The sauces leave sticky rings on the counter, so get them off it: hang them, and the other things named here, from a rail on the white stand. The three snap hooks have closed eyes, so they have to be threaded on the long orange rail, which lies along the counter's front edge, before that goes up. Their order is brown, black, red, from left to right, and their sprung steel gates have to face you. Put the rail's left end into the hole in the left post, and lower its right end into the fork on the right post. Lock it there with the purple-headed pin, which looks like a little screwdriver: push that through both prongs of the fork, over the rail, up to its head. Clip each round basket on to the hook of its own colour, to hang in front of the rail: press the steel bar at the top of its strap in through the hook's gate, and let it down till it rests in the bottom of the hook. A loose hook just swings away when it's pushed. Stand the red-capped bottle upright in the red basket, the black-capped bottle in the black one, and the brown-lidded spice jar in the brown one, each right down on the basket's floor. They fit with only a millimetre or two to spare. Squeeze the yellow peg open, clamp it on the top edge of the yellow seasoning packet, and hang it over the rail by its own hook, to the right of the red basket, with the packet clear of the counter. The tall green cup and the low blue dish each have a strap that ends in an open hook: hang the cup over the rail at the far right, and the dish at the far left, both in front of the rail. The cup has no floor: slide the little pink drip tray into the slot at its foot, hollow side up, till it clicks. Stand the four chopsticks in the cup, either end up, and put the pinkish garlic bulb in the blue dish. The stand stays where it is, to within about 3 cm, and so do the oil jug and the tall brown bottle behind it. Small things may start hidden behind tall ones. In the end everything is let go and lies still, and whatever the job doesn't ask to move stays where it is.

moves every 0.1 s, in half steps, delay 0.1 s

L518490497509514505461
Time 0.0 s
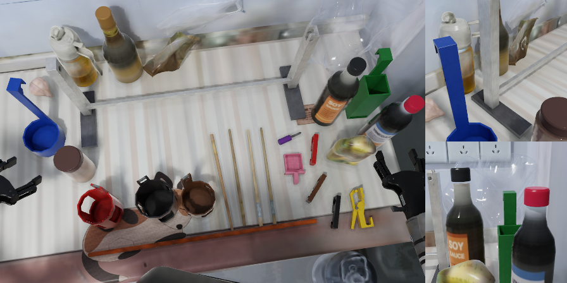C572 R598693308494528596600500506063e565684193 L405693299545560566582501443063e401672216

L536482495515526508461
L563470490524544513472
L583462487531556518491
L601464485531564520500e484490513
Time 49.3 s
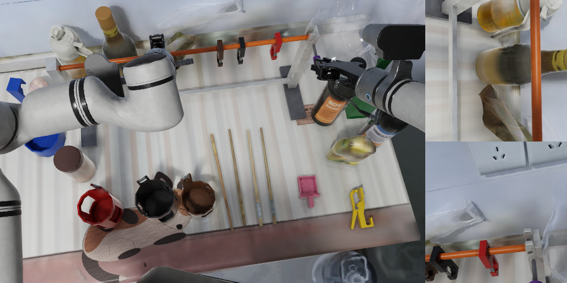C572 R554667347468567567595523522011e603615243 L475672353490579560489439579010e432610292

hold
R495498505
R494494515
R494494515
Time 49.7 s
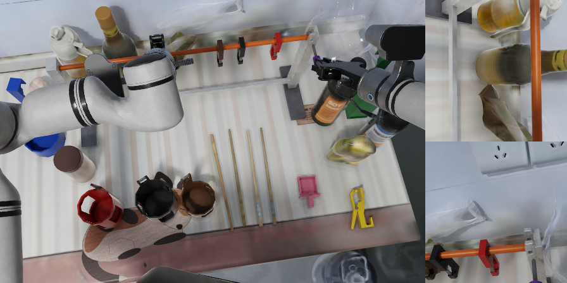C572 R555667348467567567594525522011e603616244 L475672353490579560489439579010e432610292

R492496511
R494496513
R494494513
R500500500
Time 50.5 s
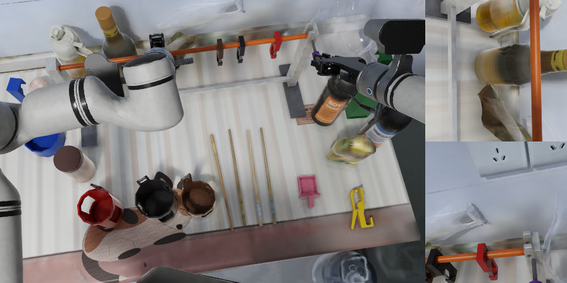C572 R555668350467567567594525522011e602617245 L475671353490579560489439578009e432610292

R496496503
R496496503
R496496503
R495490497498498500491
R493486493498496502491
R491484493
R498490498
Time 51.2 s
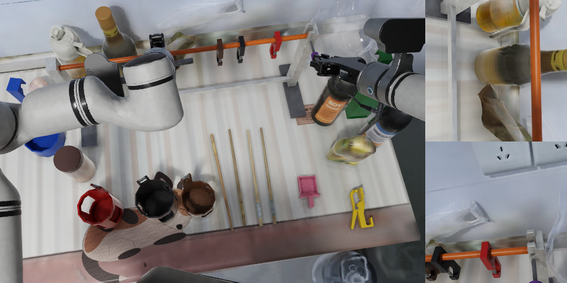C572 R553666349465567565594526523011e602617245 L475671353490579560489439578009e432610292

R500496498
R499496506
R498496512
R494494513
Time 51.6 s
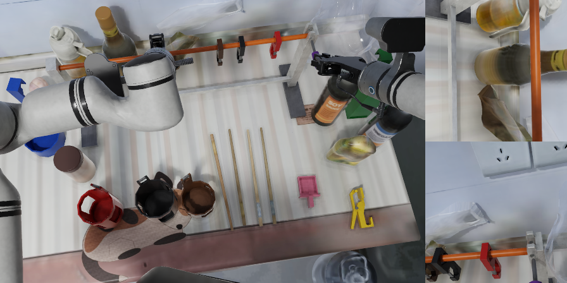C572 R554666350466567566594526523011e601617246 L475671353490579560489439578009e432610292

R492496511
R492496513
R494496511
R494496513
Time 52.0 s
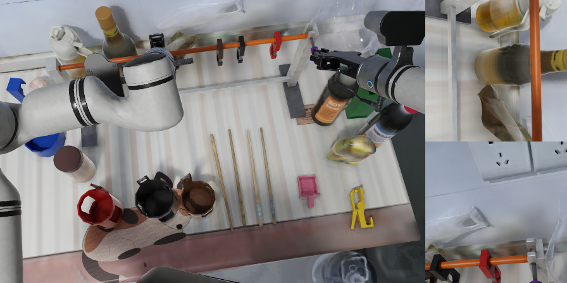C572 R553666352465567566594526523011e599617248 L475671353490579560489439578009e432610292

R494496515
R494496513
R494496511
R494496513
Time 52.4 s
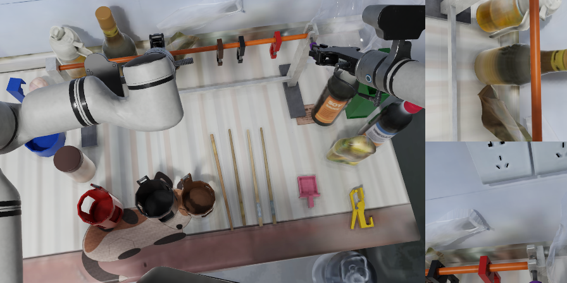C572 R553666355465567565594526523011e597618250 L475671353490579560489439578009e432610292

R494496511
R493496509
R495496509
R495496507
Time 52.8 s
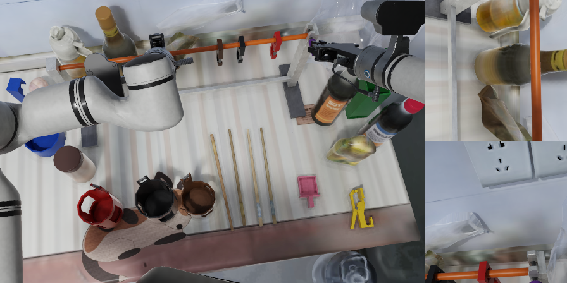C572 R553666356465567565594526523011e596618251 L475671353490579560489439578009e432610292

R495496507
R493496509
R493496509
R495496505
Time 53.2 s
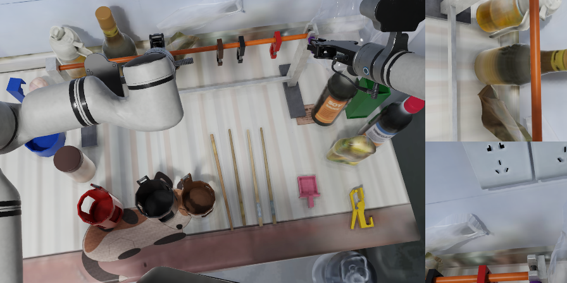C572 R553666357466568565594526523011e595618252 L475671353490579560489439578009e432610292

R500500500
hold
hold
hold
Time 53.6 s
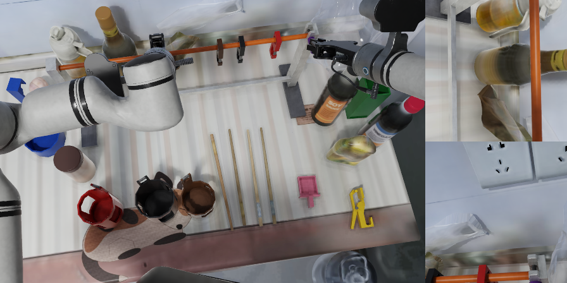C572 R553667357465567565594526523011e595618252 L475671353490579560489439578009e432610292

hold
R500498500498500500519 L500500500500500500516
R500498500498500500519 L500500500500500500516
R498498500500500500515 L502500500500500500514
R494498501
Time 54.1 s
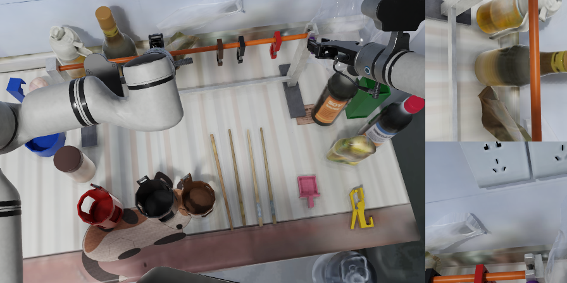C572 R553667357465568565594526523028e595618252 L475671353490579560489439578024e432610292

R496498501
hold
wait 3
R508482485 L504480487
R517464467 L506464475
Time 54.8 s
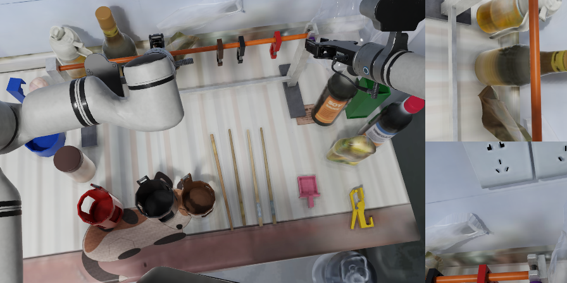C572 R553666356465568565594526523028e597617250 L475671352490579560490439579025e433609292

R505466437506492499500 L516438457
R485480413510482499500 L522424446
R454522412512472498500 L563452474506500499500
R436550427516466500500 L594490506510500499500
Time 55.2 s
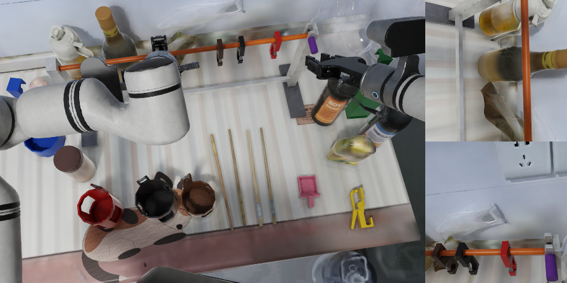C572 R546664339455563564589522541028e605621240 L484659345490578562489437577025e443604290

R420566423516462502500e523584462 L617508511512502498500
R418562423517462504500e515592463 L621502508516502498500
R417560418516460502500 L611506510514502500500
R418556415517458504500 L597510514510502500500
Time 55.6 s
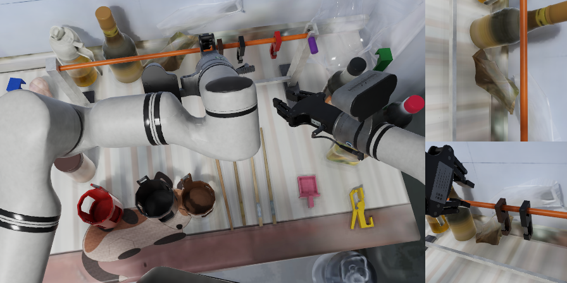C572 R531675325440556557575515565028e609633233 L504660348490573568488431572025e458606288

R416552416517460506500 L556520522
R416552414515462506500 L522528527
R414548410515464504500 L499518520
R415546408513468504500e473576470 L499508506
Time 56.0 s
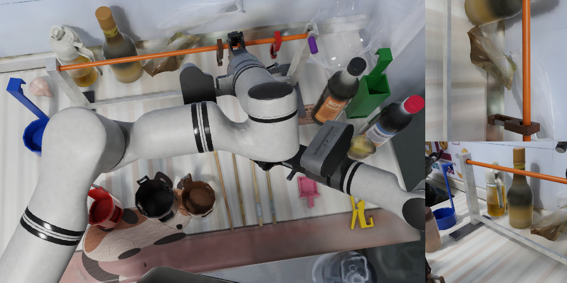C572 R515685307424548544553506585028e606648226 L511664352491571570489430570025e467608285

R419554419512472502500e466576473
R423564431509478503500
R444558462505488503500
R464548487500494502500
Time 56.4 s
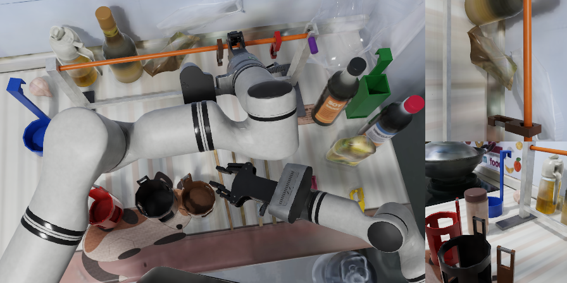C572 R500697294417545534538499593028e601660222 L511664352491571570489430570025e467609285

R486526502
R492506499
hold
hold
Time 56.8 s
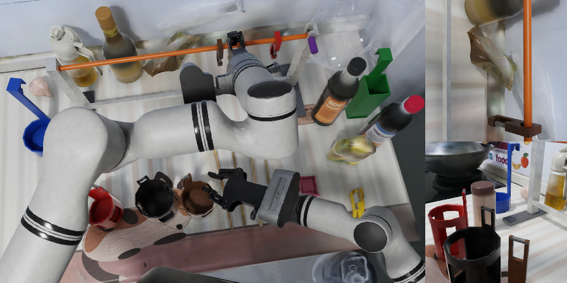C572 R498701294417545534538500593028e598663222 L511664352491571570489430570025e467609285

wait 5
R494516503 L500512510
R489532508500502502500 L497524521
R485542506 L494532529
R483544505 L495534531
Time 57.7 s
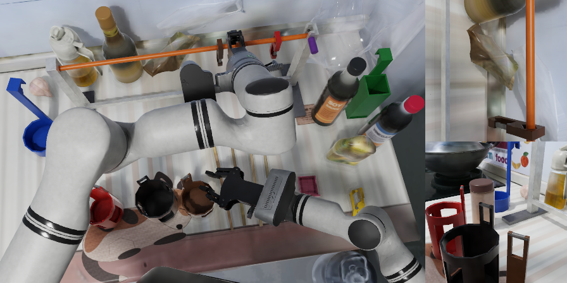C572 R497705296417544534538499592028e596666223 L511668356491571570489430570025e467611286

R483540505 L496532529
R484536502 L498528525
R490520500500500500473 L477516510
R496508499500500500473 L455506497498498500500
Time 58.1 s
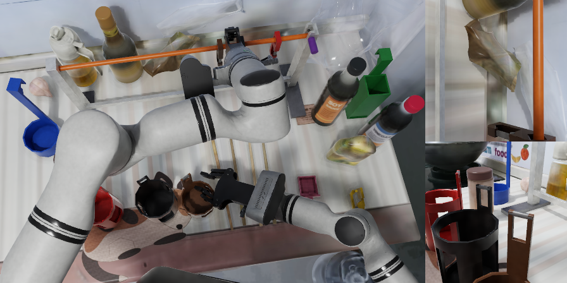C572 R494712296417544534538500592017e592669223 L510674360492571570490430570025e464614287

R500502500500500500484 L424498491496496501500
L409498489
L399500489496496499500
L399500489494496499500
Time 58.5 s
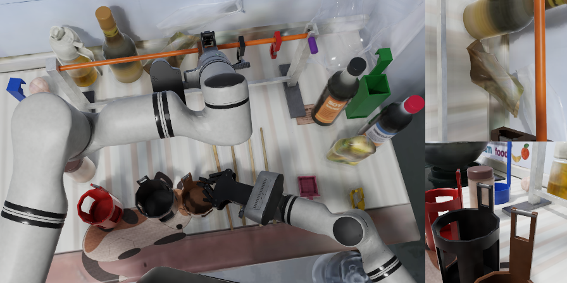C572 R494712296417544534538499592006e592669223 L494674357491573568490431572025e450613291

R502476500 L401498489494496499500
R502450500 L403500486
R502448540491504493496 L401500487496498499500e406504494
R504464578478512489496e492452594 L403500486494498499500e409504487
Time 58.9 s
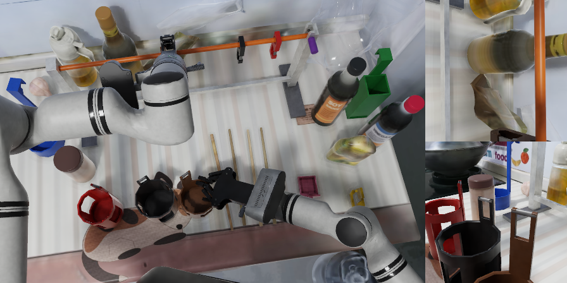C572 R494706298418547533540506591006e592665229 L476674355492575565489434574025e432612292

R469472600480524485496e463452615 L420500490
R431484595477532483496 L440500493
R406486589492534485496 L475482480
R404486589502542488496 L493462467
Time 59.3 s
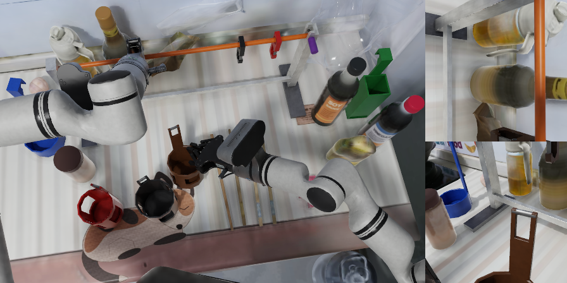C572 R485702320433560543563516576006e581658248 L463673352491577564488436576025e420611289

R405494579511534492496 L501464469490526516500
R411494580516526498496 L497478478484550531500
R443498565510514500496 L492490487483560537500
R463494548506502501496 L495496493484566541500
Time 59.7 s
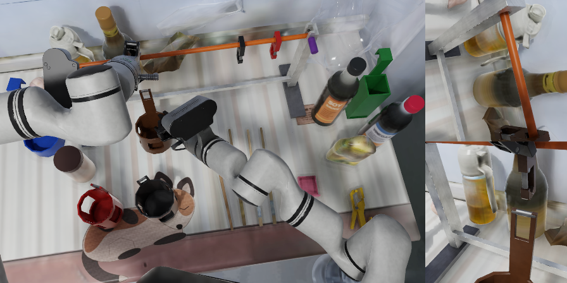C572 R470703337446559560578509562006e561658257 L463668347495582557533447578025e417606287

R486492530e491468522 L495498497488564542500
R493494507e505472517 L497498496492564544500
R498492502 L499498496497566547500e504500501
R501494504 L497498496499564549500e507502503
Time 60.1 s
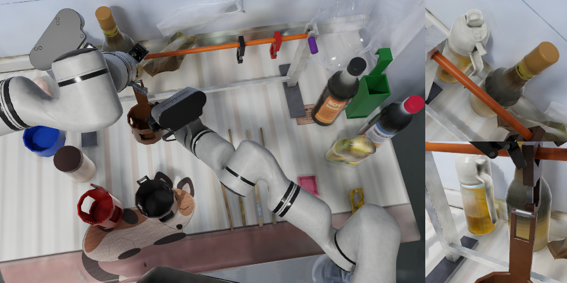C572 R469703339446558561578509561006e558655260 L463668346495583555576467556025e416604286

R498496500 L494506489504560550500
L494506485508556551500
Re505484509 L493516497508540537500
Re507482509 L492524511508524523500
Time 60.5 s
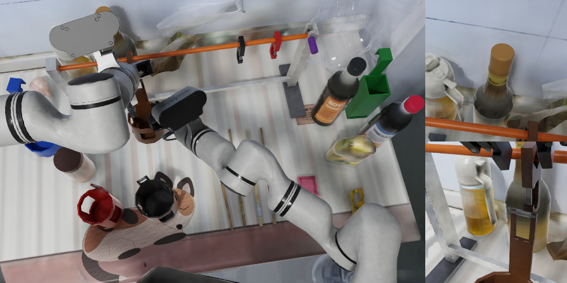C572 R468703339446558560579510561006e558654260 L462670345490579561598496521025e417604287

R499492504 L493534519504512512500
R498494502 L495536523
L496522517500500500475
L497508505500500500475
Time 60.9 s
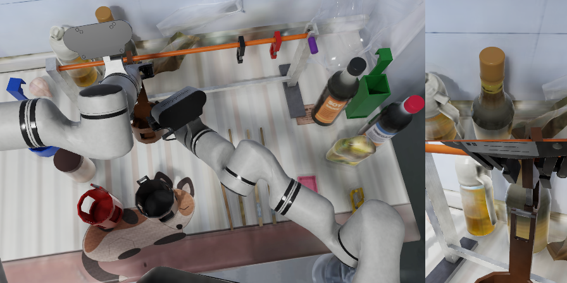C572 R468702339446558561578509562006e559653261 L460676349490577563599500516012e417607288

L500500500500500500485
L500500500500500500491
L500500500500500500491
L500500500500500500491
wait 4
L500498500
L500496500
hold
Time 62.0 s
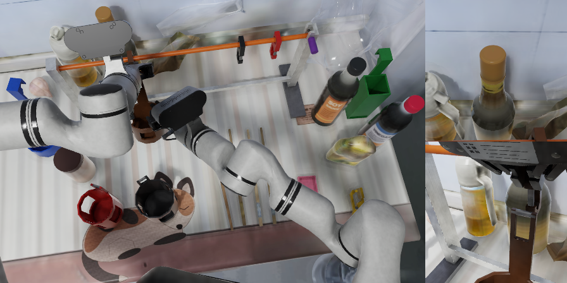C572 R468702339446558561578509562006e559652261 L460676349490577563599500515010e417607288

Re503490506
Re503490506
R500496502
hold
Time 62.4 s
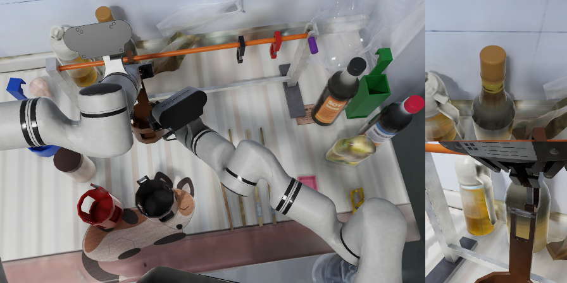C572 R468702339446558561578509562006e559651262 L461676349490577563599500515010e417607288

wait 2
R497496505
R496494511
R498494516502502498496
R498494514
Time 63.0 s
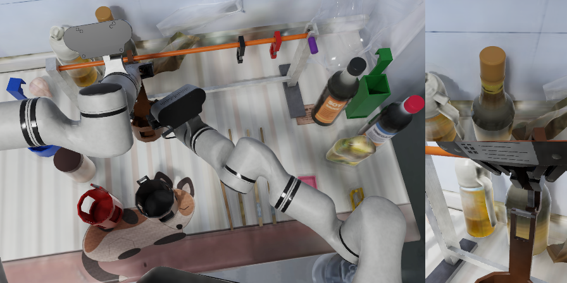C572 R468701341446558561579508561006e558650262 L461676349490577563599500515010e417607288

R496498513
R496500513
R496498511
R496498511e493482509
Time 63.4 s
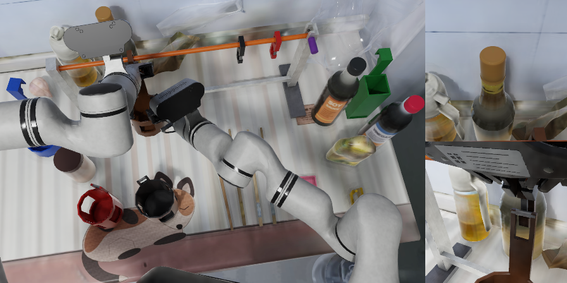C572 R468701344447558561579508561005e556648263 L460675349490577563599500516010e417607288

R496500513e491480509
R498498516
R500502514
R499506508
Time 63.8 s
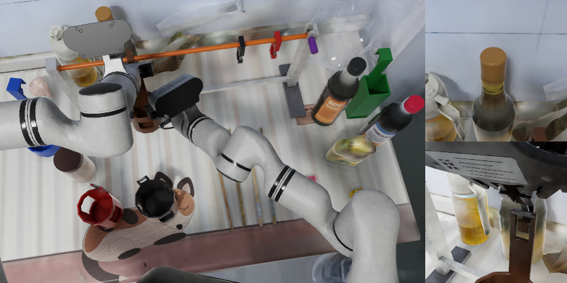C572 R467701346447558562579508561005e555646264 L460675349490577563599500516010e417607288

R498512502
R498514500
R500514498
R502508500
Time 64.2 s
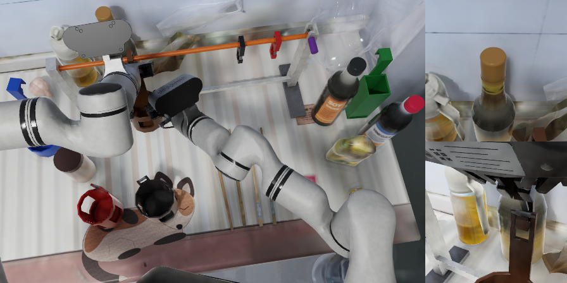C572 R467703346446558561579508561005e554646264 L460675349490577563599500516010e417607288

Re500494502
hold
hold
hold
